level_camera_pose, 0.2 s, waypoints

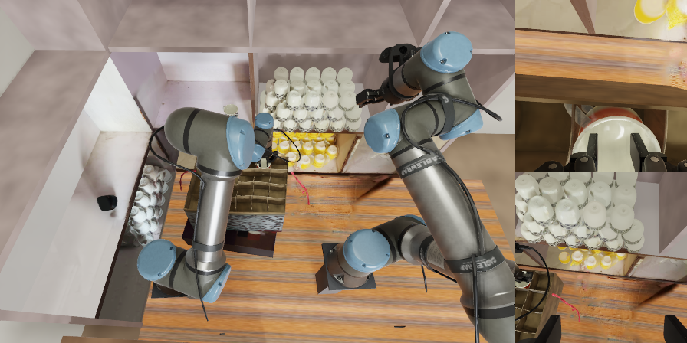R 335 600 590, -3 88 48, 100 -1 7, 88. L 1 1115 708, 0 100 0, 100 0 5, 32. Camera 1020, -2 86 51, 100 2 0
R584650397497588548600499507088 L500779427500600500600500505032

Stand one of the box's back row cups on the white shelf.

L500769427500600500600500505050
